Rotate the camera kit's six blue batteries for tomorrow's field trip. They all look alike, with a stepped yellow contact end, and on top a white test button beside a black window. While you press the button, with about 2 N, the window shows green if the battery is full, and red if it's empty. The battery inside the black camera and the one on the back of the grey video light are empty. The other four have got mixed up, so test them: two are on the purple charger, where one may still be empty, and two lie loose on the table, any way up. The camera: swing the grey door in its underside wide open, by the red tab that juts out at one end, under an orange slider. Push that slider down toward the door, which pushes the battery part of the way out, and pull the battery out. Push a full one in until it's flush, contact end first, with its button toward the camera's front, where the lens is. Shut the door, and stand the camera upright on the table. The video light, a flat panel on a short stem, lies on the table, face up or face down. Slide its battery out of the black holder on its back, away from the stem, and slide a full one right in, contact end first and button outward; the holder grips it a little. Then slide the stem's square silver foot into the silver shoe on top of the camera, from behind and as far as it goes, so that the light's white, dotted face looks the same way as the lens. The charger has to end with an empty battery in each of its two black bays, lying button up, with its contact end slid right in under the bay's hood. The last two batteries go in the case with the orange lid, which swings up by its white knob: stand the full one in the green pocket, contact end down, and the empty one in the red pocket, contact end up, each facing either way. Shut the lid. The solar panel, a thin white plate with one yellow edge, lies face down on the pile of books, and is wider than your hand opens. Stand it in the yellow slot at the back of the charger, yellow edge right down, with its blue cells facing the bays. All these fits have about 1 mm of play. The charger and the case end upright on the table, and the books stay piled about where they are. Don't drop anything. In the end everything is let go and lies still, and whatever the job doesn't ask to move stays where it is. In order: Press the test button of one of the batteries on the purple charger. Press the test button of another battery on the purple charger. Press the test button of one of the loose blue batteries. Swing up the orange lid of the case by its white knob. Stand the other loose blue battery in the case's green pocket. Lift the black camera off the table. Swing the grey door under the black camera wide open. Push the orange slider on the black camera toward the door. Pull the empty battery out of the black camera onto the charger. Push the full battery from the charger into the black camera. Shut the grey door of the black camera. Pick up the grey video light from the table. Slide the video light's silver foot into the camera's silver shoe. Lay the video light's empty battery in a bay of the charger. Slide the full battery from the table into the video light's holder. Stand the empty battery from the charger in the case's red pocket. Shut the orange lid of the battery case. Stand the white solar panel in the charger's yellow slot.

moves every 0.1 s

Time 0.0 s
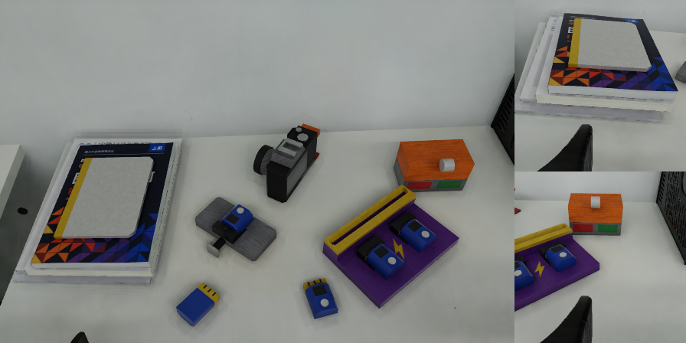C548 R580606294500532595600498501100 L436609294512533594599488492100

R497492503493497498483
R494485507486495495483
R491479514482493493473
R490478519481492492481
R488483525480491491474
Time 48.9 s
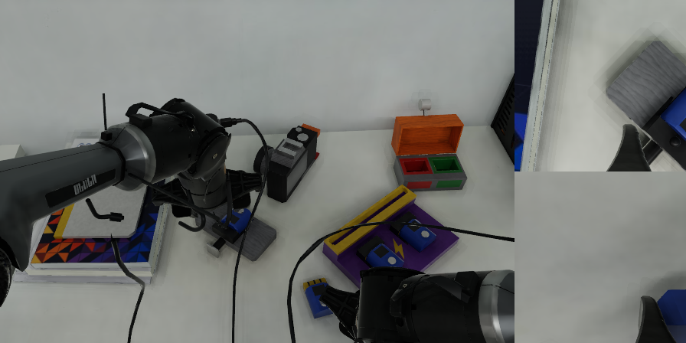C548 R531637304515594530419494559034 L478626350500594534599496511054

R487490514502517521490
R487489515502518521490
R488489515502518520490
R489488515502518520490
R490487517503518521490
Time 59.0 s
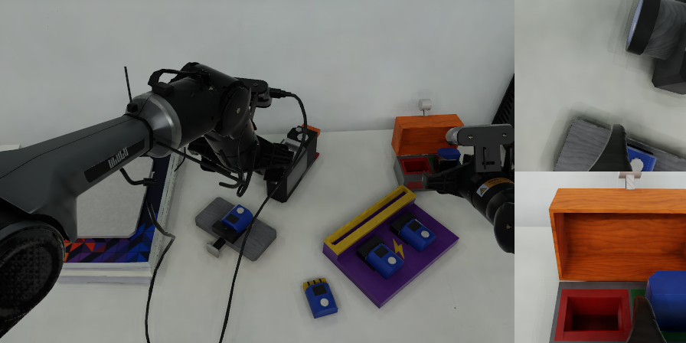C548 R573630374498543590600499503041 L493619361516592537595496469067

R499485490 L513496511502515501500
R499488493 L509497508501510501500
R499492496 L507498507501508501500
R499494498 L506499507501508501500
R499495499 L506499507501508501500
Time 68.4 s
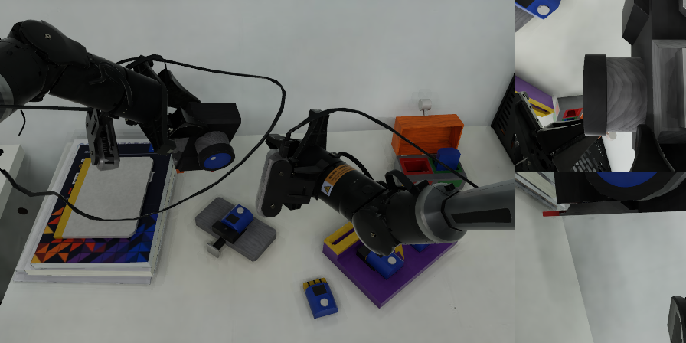C548 R497612369442518580523410537000 L474598366561569540468475591038

R466503486510489491500 L495475500496487487490
R466504485511490491500 L495475500496487487490
R470504487510491491500 L495476501497488488490
R472504487509492492500 L495476502498490488490
R476503489508493494500 L496477502499491489490
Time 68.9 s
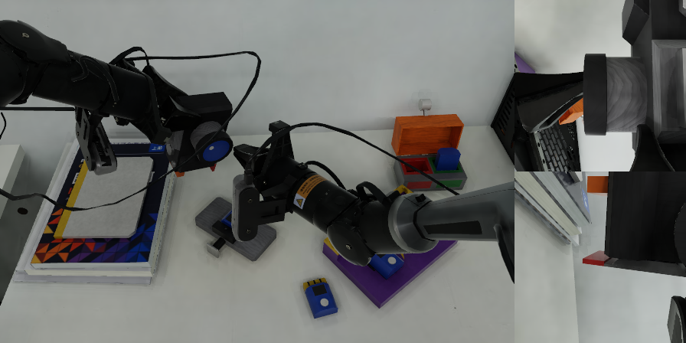C548 R486612364435516574508404527000 L472594366562565544452487587038

R479503490507493494500 L497478501499492490490
R481504490506494495500 L498479500499493491490
R484503492505495496500 L499480501500494492490
R486504493504496497500 L499481501500494493490
R490503495503497498500 L500482501501496494490
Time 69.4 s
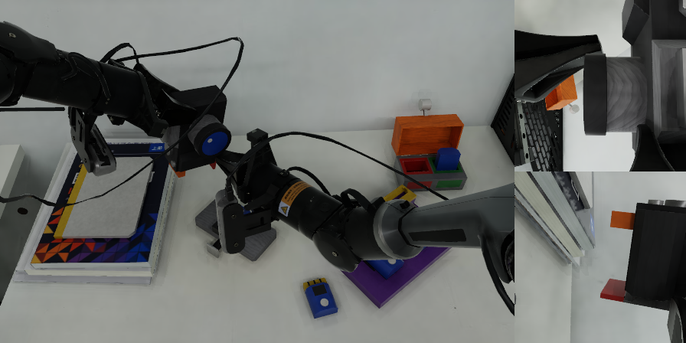C548 R480612361432515571501402521000 L470593366563563546445494584038

R494504497502498499500 L498481501500494493490
R496503499 L497479500499493491490
R497503500 L496477500498491489490
R497502500 L496477500498491489490
R498502499 L498479500500493491490
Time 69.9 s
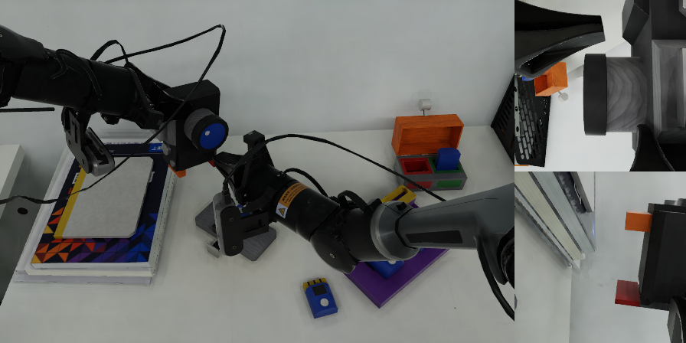C548 R479613361431515571500402520000 L468590366563561548438503578038

R498502499 L500482501501496494490
R498502499 L501484501503498495490
L501484501503498496490
L501484501503499497490
L501484501503499497490
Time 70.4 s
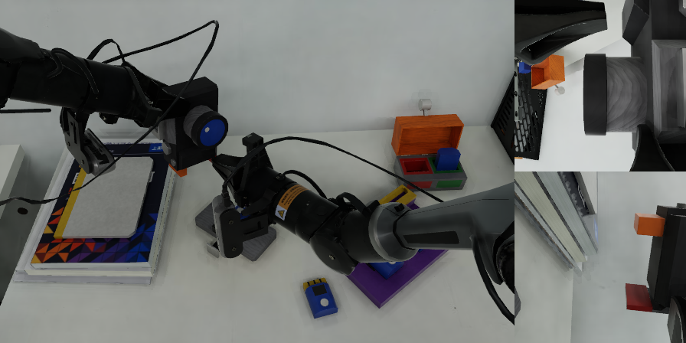C548 R479614361431514571499402519000 L468589365564559549436505577038

L501486501503499497490
L501489501502499498490
L501493501
L500497501
hold
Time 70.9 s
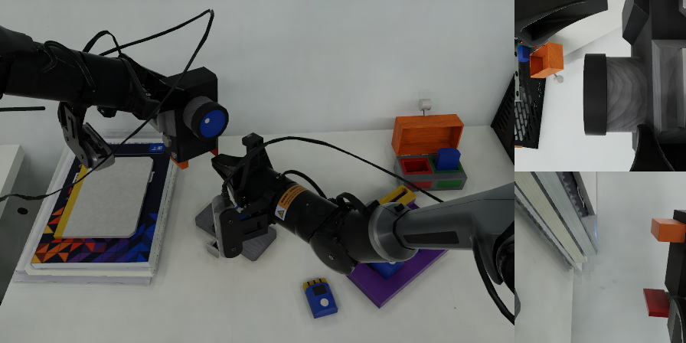C548 R479613360431514570500402520000 L469586366565557551436505576038

hold
hold
hold
hold
hold
R493501506
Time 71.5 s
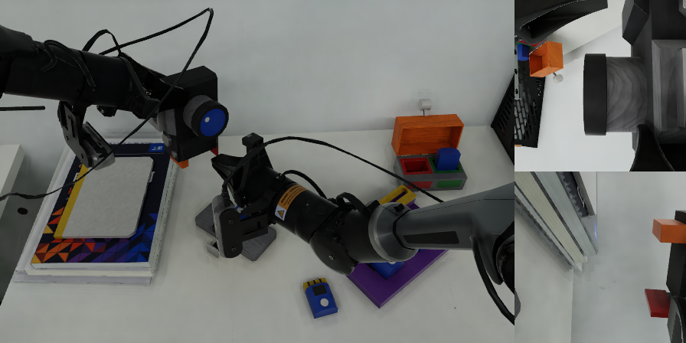C548 R478613361430514570500402519000 L469586366565557551435505576038

R484503513499499501500
R481506517
R482509517497500500500
R491509517
R498507517 L501502499
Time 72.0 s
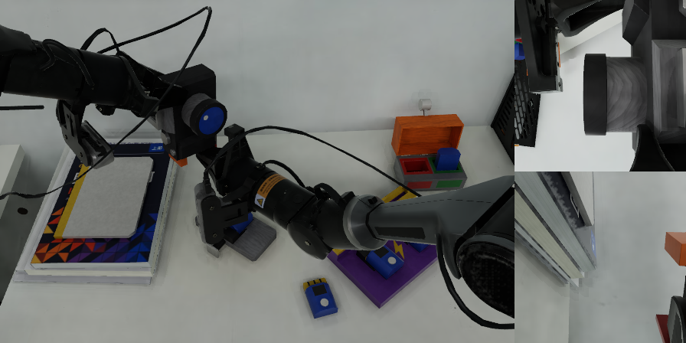C548 R472615367429513570502402520000 L468586366564556552435505576038

R509507518 L501502499
R517506519 L500502499
R525504522 L500502499
R527502523 L501502499
R527498523
